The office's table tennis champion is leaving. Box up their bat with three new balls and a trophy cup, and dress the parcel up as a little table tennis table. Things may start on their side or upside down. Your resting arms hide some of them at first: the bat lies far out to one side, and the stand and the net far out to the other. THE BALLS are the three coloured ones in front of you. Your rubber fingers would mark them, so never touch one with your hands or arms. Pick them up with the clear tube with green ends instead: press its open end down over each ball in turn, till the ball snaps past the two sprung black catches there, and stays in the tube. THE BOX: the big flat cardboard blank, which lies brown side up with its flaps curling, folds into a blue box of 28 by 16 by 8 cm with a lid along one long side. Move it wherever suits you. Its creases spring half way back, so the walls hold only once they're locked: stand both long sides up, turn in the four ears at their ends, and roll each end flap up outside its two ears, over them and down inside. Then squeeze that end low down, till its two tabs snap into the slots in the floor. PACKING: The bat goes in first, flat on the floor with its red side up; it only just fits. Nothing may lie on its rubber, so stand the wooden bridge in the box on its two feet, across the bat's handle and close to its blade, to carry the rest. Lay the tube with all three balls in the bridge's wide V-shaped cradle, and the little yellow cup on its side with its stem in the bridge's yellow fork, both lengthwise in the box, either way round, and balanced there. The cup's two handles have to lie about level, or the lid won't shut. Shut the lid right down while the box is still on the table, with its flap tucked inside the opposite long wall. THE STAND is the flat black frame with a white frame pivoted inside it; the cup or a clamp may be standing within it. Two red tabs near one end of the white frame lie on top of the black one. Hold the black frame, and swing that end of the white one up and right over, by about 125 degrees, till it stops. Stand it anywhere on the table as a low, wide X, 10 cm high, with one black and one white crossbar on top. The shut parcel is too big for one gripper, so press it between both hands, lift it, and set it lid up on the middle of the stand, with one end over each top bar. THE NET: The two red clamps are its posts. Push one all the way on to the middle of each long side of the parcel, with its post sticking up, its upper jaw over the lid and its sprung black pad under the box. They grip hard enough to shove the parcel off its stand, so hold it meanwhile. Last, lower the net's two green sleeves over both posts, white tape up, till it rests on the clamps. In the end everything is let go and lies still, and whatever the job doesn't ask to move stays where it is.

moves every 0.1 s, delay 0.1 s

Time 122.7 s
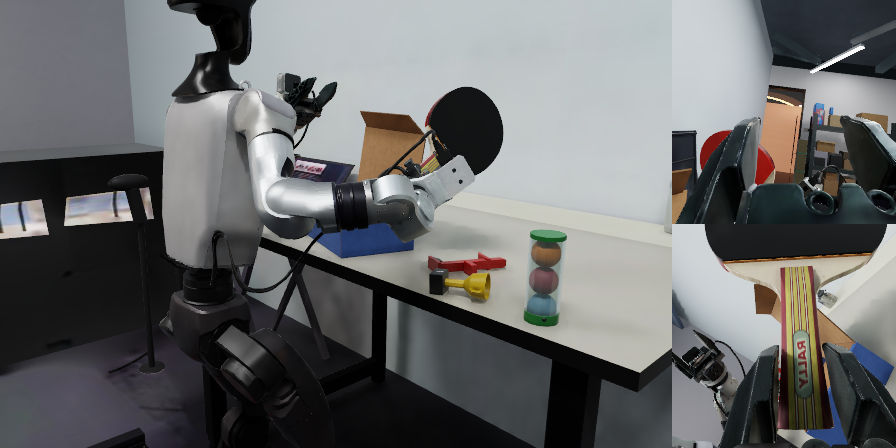C513 R531535490516476596560579510027e484541438 L496498536558440445425487435049e436555554

R464472502517492485490e482507501 L499499494
R465472508516491485490 L499500494500503499500
R467471513517491485490 L499500494500503499500
R476479511513493491490 L500500495
R480481516511494492490 L500499497
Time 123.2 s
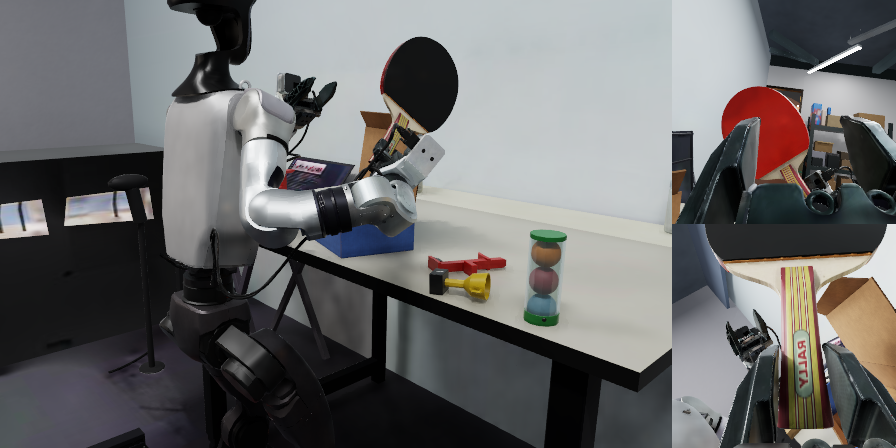C513 R519524494498454589574559532027e480545441 L496498534557440444424487436049e436555554

R481480522510493492490 L500499499
R480479524511493492490
R481480526509493492490
R482480529509493493490
R481478532510492492490
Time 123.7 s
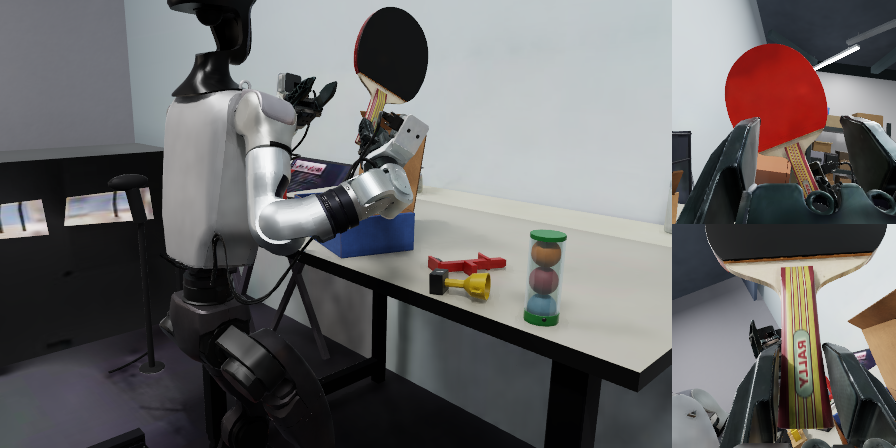C513 R513515505484446583579543544027e483550447 L496498534557440444424488437049e436555554

R486485522507494495490
R486486522506494495490
R486485527506493494490
R483481531508492493490
R487489524505494496490
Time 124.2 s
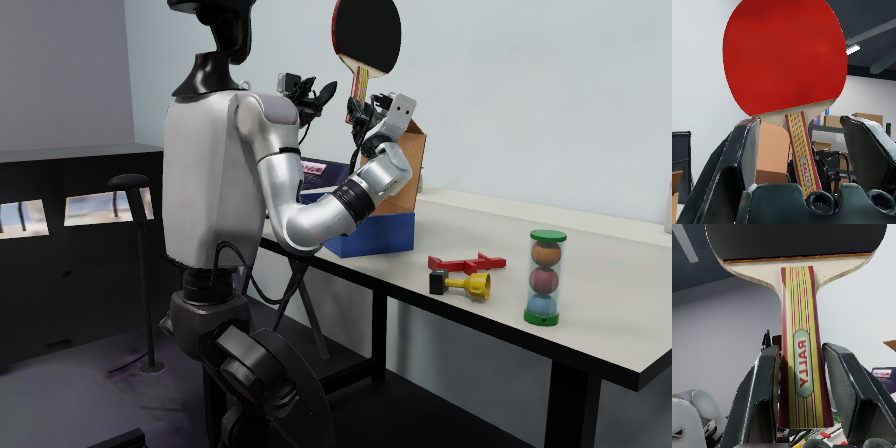C513 R507505517468440573579526555027e491553457 L496498534557440443424488437049e436555554

R489492521504495497490
R490492519504496496490
R490491518505495496490
R492494515503496498490
R493495513502496499490
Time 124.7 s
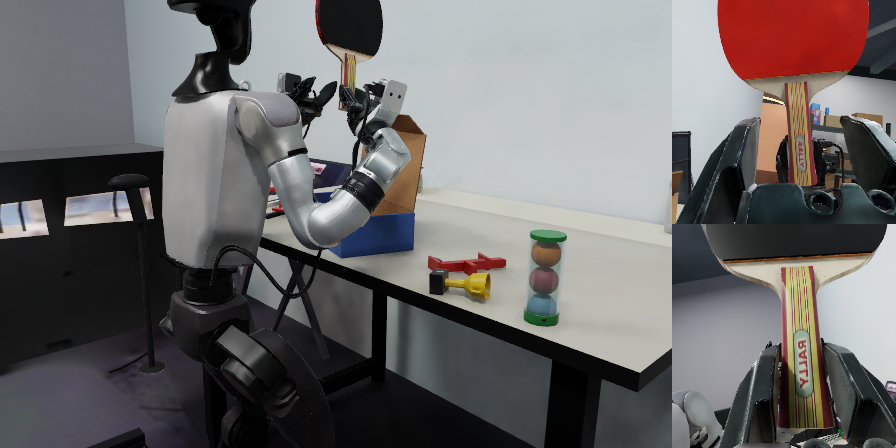C513 R504501524461439569578517560027e497553464 L496498534557440443424488437049e436555554

R494496511502497499490
R495497510502497500490
R495497510502497500490
R495497510502497500490
R494497509502497499490
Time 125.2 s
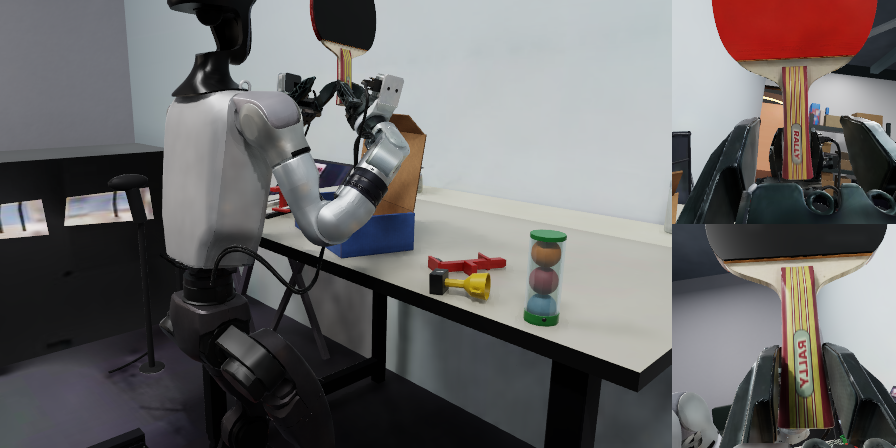C513 R502499527458439567577514562027e499553468 L496498534557440443424488437049e436555554

R496499507e502499504
R497500505
R497500503
R497500502501498502490
R496500501501498502490
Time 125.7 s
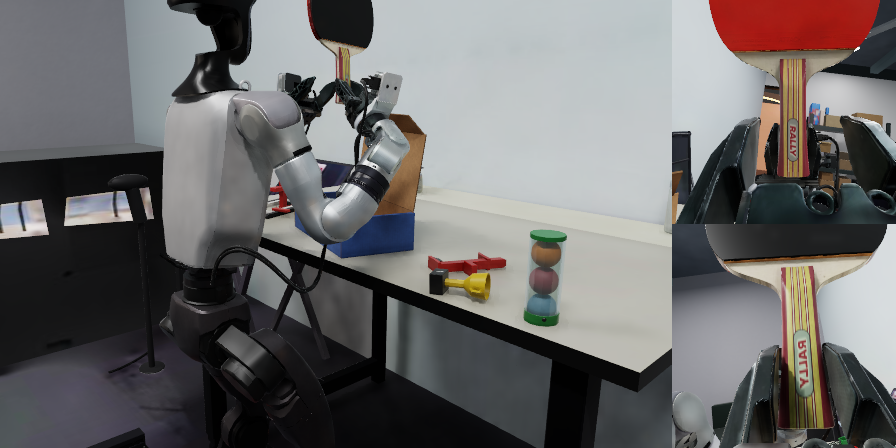C513 R502499528457439567578513562027e500552469 L496498534557440443424488437049e436555554

R496500501501497501490
R497500501
R498499500
hold
hold
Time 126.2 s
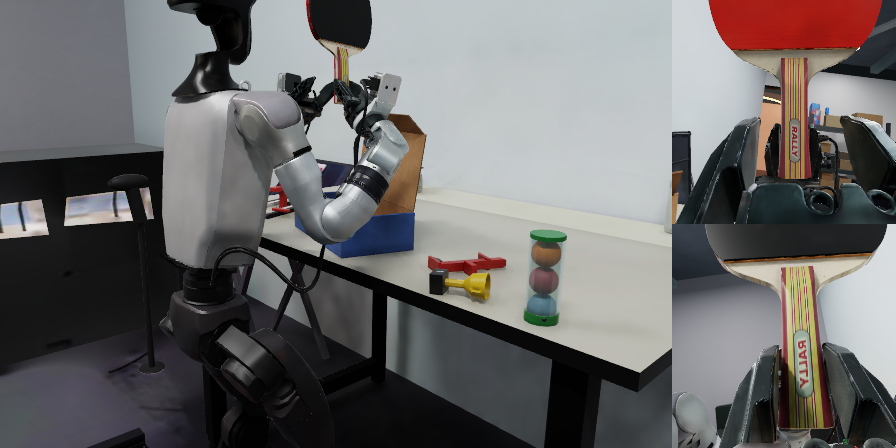C513 R502499529456438565576513564027e500552469 L496498534557440443424488437049e438554554

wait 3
L508495492
L515490487499501500500
L515491487
L515492488
L516490486
L516488485499500501490
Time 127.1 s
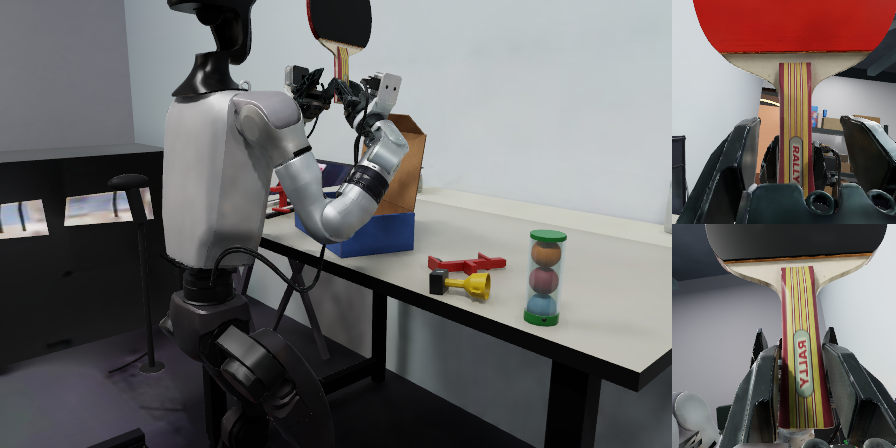C513 R502499529456438565576513564027e500552469 L501493529555439443423489438049e444553554

L516490486500500501490
L511496492500500502460
L506499497500500502460
L501502499500500501473
L501501499500500501473
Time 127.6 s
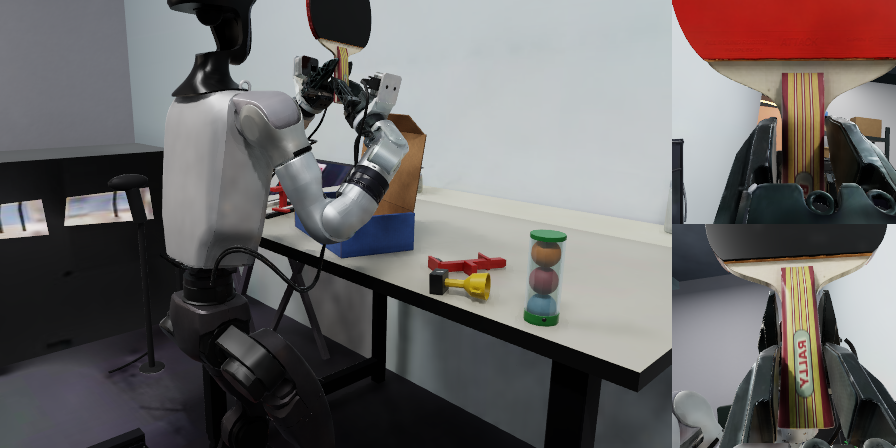C513 R501499528456438565576513564027e500552469 L505490525555439444423488437028e450551553

L501501498500500501473
L501502499
L501502499
L501501499
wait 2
L501501500500500500514
L501501500500500500505
hold
L498498502
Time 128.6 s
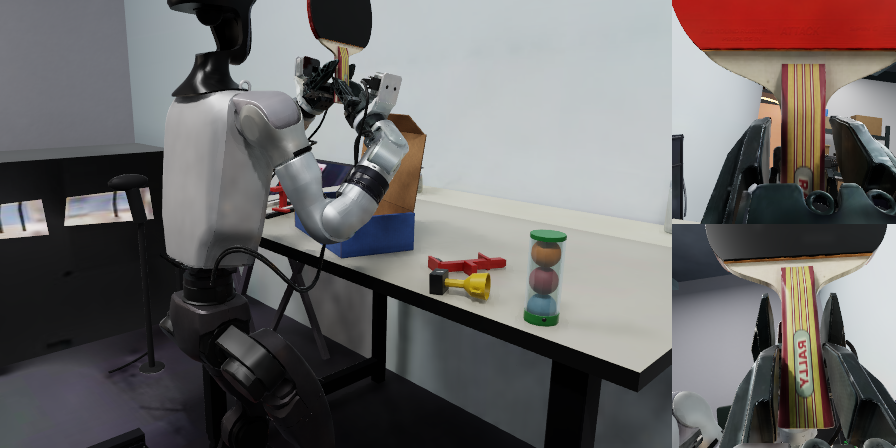C513 R502499529456438565576513564027e500552469 L506491525556440443423487438033e450551553

L498498502
L499498502
hold
L500501501
L500503500
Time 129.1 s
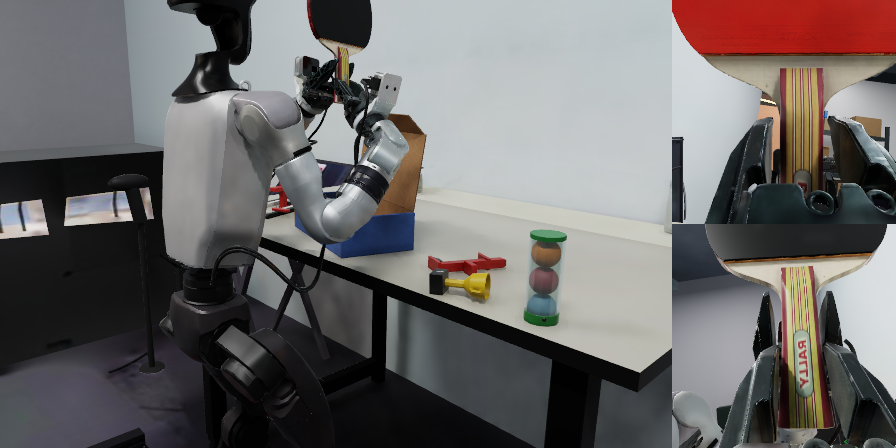C513 R502499529456438565576513564027e500552469 L505490525556439444423487438033e450551553

L500505499
L500505498
L500503497501501500473
L500501498501501500473
L501501499500500501481
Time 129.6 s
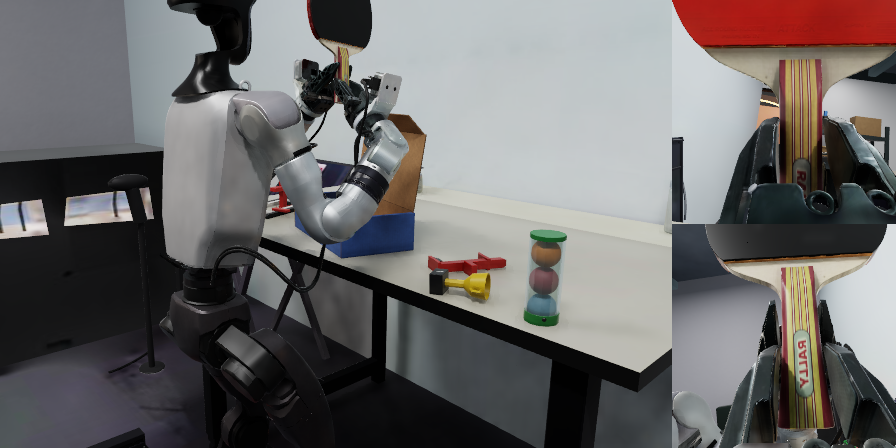C513 R502499529456438565576513564027e500552469 L505491525555439444423488438026e449552552

L501501499500500501481
L501501498500500500481
hold
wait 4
R499501500500500501517
R499501500500500501517
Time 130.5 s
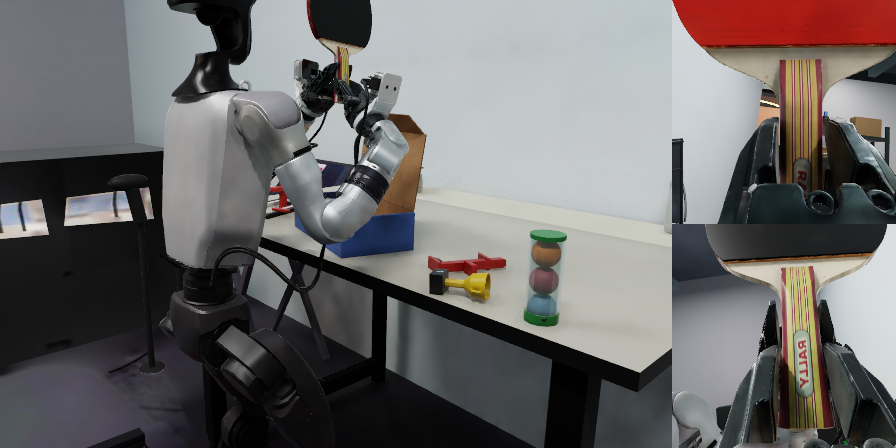C513 R501499528456438565576513564034e500552469 L506492525556439444424487437026e449552552

R499501500500500500514
L497499498
L498499498
L498500498
L498499499
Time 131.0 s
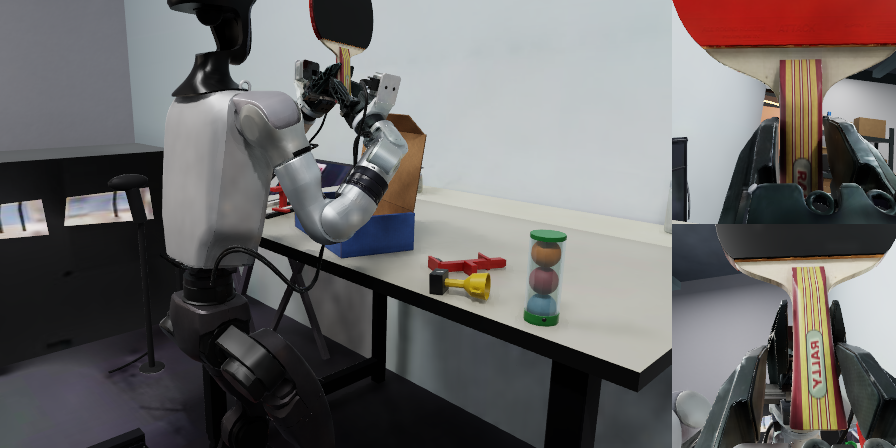C513 R501499528455437564576512564041e499553468 L506492525556439445424487437026e449552552

R508510492
R514519482
R515518482 L499498501
R518517479498503499500 L499496504
R521519477496505498500 L500497504
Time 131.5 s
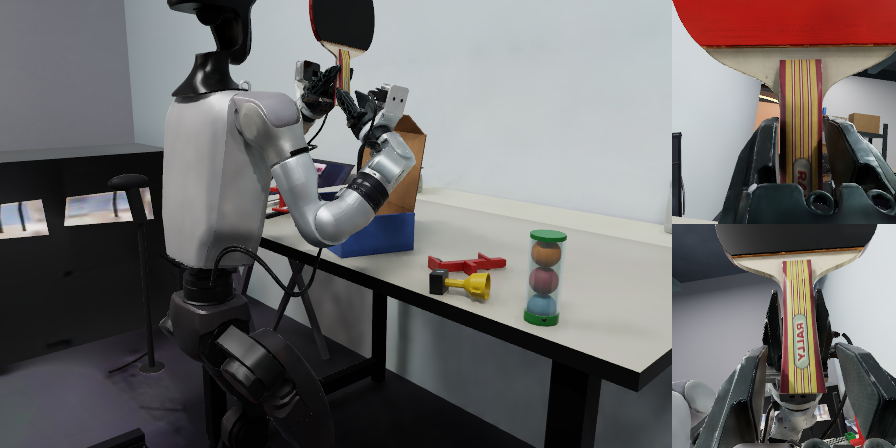C513 R506506522456439566576514564042e498552463 L505492524556440443423487438026e449552552

R517515482496505499500 L500498503
R518511486493508497500 L501499502
R520511486488510494500
R526515483483513493500
R527515482483514493500
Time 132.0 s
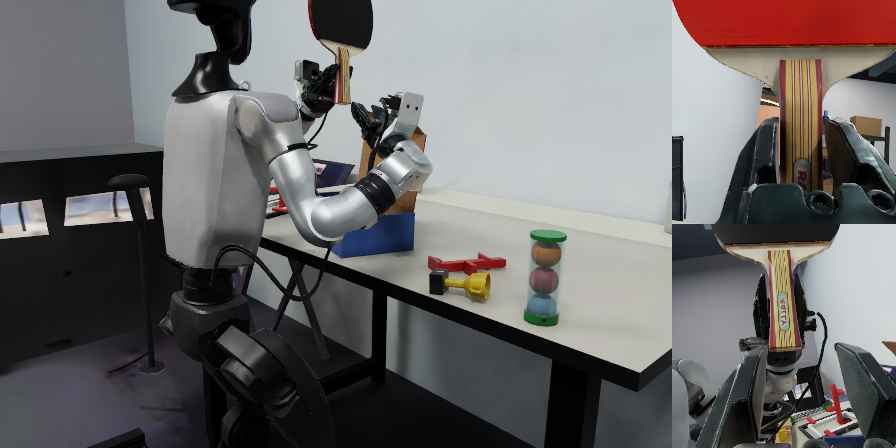C513 R515512516462454580584518551042e498548454 L506492525556439444423487438026e448551554

R527515481483514492500 L499507501506501505490
R526514481483513492500 L499515501512503509490
R526514480482513491532 L498522500517504513490
R526514479482513491532 L496522499517505513490
R526515478482512490520 L497523500517505513490
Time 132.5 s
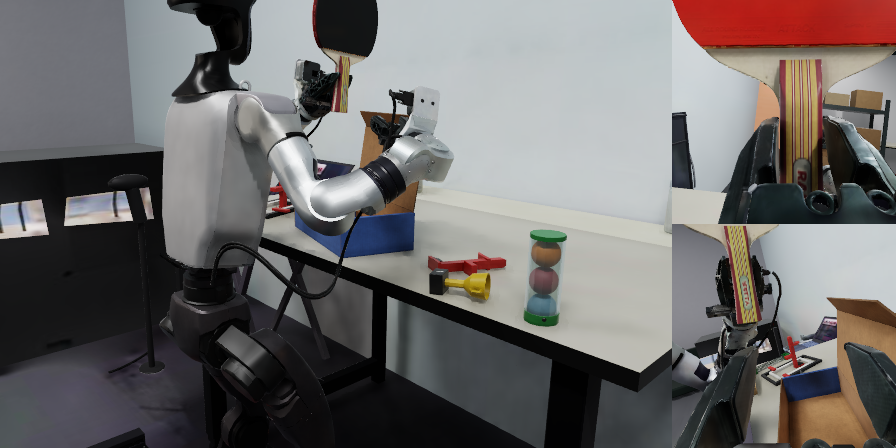C513 R525520508473483595593519530071e499540446 L505499525561461431423489438026e445547560

R526514478482512490500 L497523501517505513490
R525514478482511489500 L498524502517505514490
R525513478482511489500 L497524503517504514490
R525513477482510489500e500474486 L497524503517504514490
R525513477481510488500e500473487 L497524503517504514490
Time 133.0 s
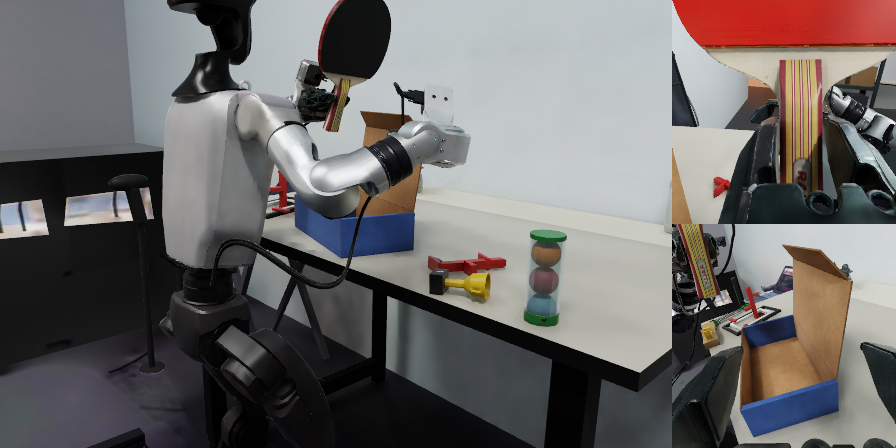C513 R535528500486511598598512513073e500532441 L504508526561490421421491440026e443539568

R524514478481509488500 L498525503517504515490
R524514479481508488500 L498525503517504515490
R518509484486506491500 L498526504517503515490
R512504489492504494500 L498526505518503514490
R505500493497502497500 L498526506518502514490
